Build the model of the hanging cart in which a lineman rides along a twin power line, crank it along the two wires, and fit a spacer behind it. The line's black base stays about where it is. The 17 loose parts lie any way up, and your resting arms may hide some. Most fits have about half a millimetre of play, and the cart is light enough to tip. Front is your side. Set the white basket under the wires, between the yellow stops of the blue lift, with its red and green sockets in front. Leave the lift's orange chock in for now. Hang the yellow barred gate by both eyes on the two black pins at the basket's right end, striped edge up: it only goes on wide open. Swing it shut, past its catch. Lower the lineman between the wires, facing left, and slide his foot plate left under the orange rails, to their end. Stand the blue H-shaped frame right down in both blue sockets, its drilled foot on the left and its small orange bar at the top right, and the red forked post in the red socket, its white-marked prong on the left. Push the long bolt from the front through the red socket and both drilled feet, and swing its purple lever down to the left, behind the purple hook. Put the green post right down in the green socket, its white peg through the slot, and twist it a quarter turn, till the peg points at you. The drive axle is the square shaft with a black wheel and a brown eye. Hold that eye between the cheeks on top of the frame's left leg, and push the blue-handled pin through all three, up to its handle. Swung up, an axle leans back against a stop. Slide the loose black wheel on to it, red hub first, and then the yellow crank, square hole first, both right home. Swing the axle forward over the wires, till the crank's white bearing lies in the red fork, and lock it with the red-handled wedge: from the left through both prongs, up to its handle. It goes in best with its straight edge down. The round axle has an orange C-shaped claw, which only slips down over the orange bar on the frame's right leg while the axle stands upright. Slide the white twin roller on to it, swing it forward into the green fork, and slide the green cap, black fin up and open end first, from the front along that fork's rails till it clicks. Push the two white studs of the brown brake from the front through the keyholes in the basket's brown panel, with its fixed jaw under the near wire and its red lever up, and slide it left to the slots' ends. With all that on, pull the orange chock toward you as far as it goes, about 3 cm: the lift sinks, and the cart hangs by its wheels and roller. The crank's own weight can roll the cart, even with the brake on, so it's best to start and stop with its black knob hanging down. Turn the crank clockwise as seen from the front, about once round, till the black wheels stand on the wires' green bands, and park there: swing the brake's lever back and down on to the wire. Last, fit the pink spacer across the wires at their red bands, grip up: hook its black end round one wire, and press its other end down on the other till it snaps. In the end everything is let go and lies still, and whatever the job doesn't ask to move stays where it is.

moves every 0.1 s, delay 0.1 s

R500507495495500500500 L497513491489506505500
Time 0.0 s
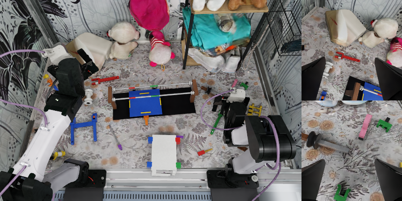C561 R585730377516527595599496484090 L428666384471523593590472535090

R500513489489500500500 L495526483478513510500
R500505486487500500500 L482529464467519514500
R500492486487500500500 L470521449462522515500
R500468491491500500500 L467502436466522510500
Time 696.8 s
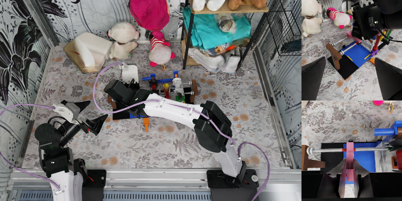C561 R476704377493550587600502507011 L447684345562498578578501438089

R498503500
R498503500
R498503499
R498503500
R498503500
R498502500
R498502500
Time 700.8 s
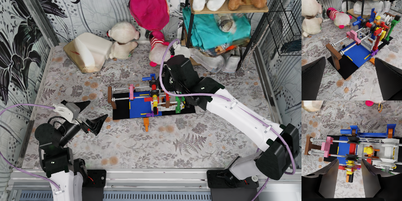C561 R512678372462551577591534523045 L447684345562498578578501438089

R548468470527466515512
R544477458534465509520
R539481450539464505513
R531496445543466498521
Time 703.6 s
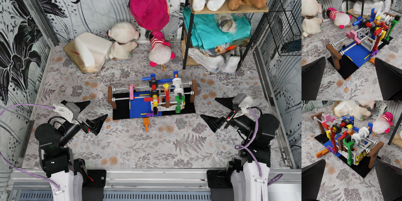C561 R551686345426499567567500574089 L447684345562498578578501438089

hold
hold
hold
hold
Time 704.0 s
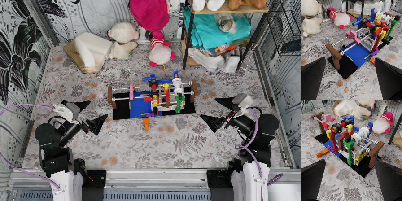C561 R551686345426499567567500574089 L447684345562498578578501438089

done
